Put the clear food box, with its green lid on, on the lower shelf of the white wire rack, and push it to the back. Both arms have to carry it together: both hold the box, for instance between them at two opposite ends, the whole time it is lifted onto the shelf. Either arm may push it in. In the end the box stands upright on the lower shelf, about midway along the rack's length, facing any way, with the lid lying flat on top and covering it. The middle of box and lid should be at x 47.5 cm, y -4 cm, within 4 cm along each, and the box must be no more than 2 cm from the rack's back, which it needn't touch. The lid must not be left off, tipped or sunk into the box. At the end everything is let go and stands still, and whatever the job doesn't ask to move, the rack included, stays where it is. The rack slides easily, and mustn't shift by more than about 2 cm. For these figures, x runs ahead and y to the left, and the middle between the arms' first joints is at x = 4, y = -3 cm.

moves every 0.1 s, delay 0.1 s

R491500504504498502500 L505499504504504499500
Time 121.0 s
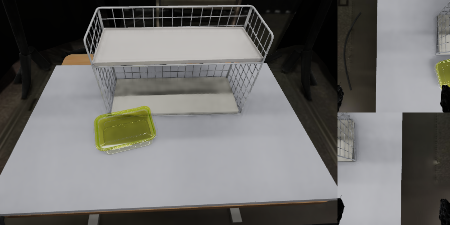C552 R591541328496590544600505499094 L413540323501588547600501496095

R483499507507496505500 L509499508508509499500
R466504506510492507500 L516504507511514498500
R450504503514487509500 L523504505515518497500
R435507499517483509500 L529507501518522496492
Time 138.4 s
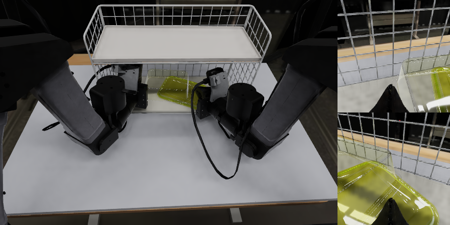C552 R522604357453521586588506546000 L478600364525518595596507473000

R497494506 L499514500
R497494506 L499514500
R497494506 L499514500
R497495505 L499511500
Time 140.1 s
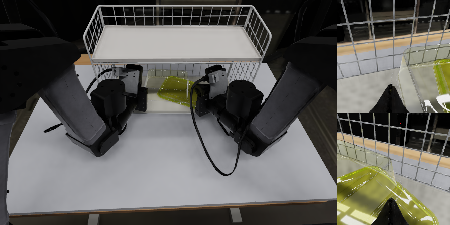C552 R521603359452520586588505548000 L477603364526520595596507472000

R499500498499502500500 L516503500499509501500
R497500500499503500500 L517505499498509501500
R494499502 L517506497497509501500
R490498503 L518506496497508501500
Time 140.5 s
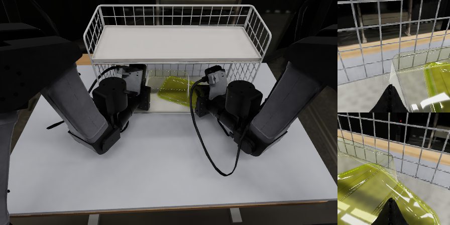C552 R521604359453521585588505547000 L481602365532518593594507466000

R487496502501501501500 L517506495497507501500
R488496501501500501500 L516507495497506501500
R490494498502500502500 L512504494498504501500
R490492496503499503500 L511501493500503501500
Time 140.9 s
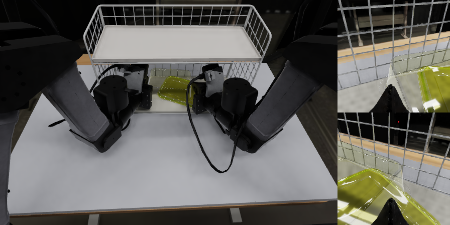C552 R520603361454521587589504546000 L483601365535517592593507464000

R491489492505499504500 L511497489501504500500
R491486490506499505500 L512493486503504499500
R493485485507499505500 L514492478503505499500
R494485480506498505500 L516493471502507499500
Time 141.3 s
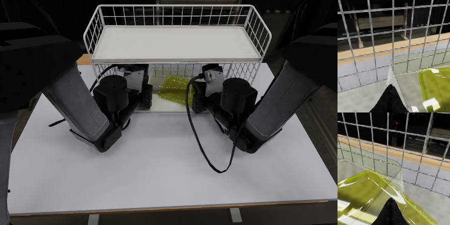C552 R520602361456519588589504544000 L483600365535516592593507464000

R494489478504497504500 L516497470500508500500
R492490479503496504500 L514496474500507500500
R491489483503496504500 L513492481501506499500
R490488486503496504500 L512492484501506499500
